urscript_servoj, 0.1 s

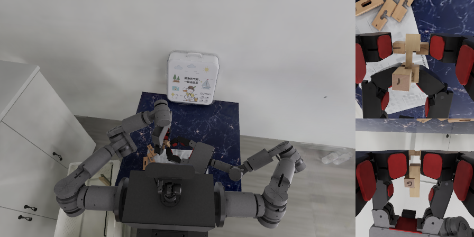R joints -31 56 133 116 103 50 -63, 391 48 137, 40 89 -20, -92 39 -11, 2. L joints -158 -115 150 -68 -50 117 -149, 409 79 129, 4 3 -100, 93 -37 3, 44. Camera -156 -29 1333, 54 2 -84, 4 -100 1
servoj([-0.5448, 0.9760, 2.3300, 2.0266, 1.8057, 0.8707, -1.1004]) # right
rq_move(250) # right
servoj([-2.7493, -2.0101, 2.6111, -1.1864, -0.8743, 2.0388, -2.6017]) # left
rq_move(148) # left

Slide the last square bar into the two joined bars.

servoj([-0.5425, 0.9763, 2.3255, 2.0267, 1.8061, 0.8697, -1.1009]) # right
rq_move(255) # right
rq_move(173) # left
